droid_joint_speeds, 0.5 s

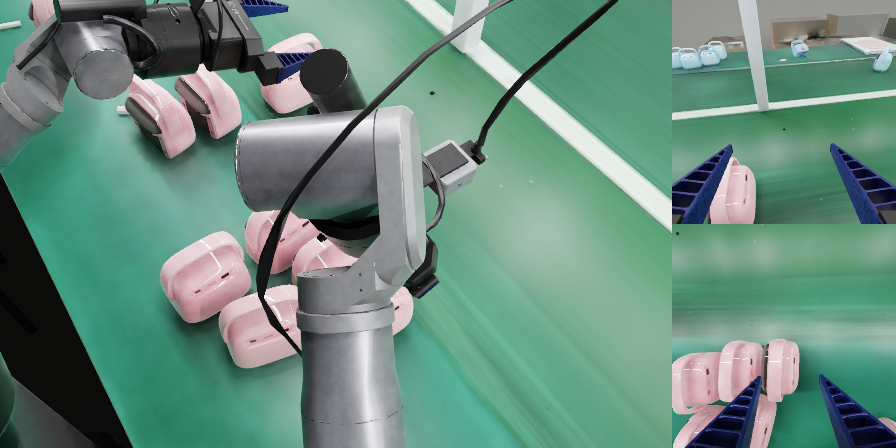R joints -49 -35 22 -116 -41 109 -38, 433 -145 212, 43 7 -90, -1 -100 -8, 59. L joints -10 9 5 -115 17 41 99, 540 214 232, 96 -15 -23, -17 -99 -3, 103. Camera 162 -388 819, 33 44 -83, 80 -59 0

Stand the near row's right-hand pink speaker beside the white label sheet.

[-0.45, -0.13, 0.48, 0.23, -0.71, 0.01, 0.69, 0.44, 0.00, 0.00, 0.00, 0.00, 0.00, 0.00, 0.00, 0.00]
